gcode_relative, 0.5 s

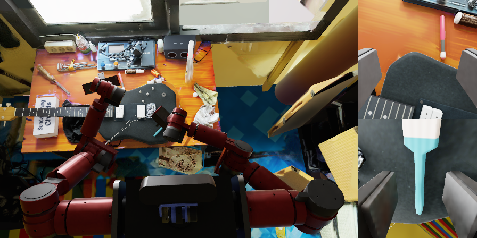R 380 72 69, 10 31 -95, -67 -68 -29, 39. L 579 328 147, 45 12 -89, 26 -97 0, 68. Camera 8 -6 1250, 33 0 -94, -4 -100 -1

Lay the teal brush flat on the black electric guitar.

T1 G91 G1 X-4.9 Y-15.8 Z38.1 A0.0 B0.1 C-0.1 S78.0
T2 G91 G1 X0.0 Y0.0 Z0.0 A0.0 B0.0 C0.0 S77.9
